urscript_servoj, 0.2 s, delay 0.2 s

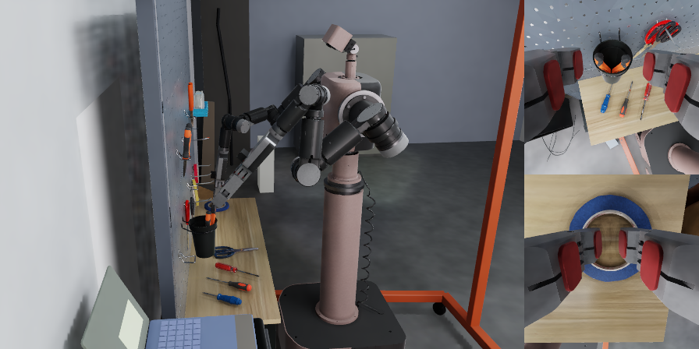R joints -50 82 -144 65 30 -80 -137, 517 -346 11, 15 0 -99, -3 -100 -1, 38. L joints -142 -85 98 -134 -28 142 -17, 502 413 369, 61 -16 -78, -30 -95 -3, 84. Camera 524 1838 958, -10 -93 -34, -99 10 0
servoj([-0.8757, 1.4343, -2.5211, 1.1273, 0.5204, -1.3899, -2.3886]) # right
rq_move(163) # right
servoj([-2.4706, -1.4761, 1.7158, -2.3382, -0.4866, 2.4788, -0.2999]) # left
rq_move(52) # left

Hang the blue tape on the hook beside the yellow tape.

servoj([-0.8649, 1.4044, -2.5180, 1.2352, 0.5388, -1.4783, -2.3591]) # right
rq_move(131) # right
servoj([-2.4639, -1.4771, 1.7161, -2.3410, -0.4839, 2.4786, -0.3011]) # left
rq_move(53) # left
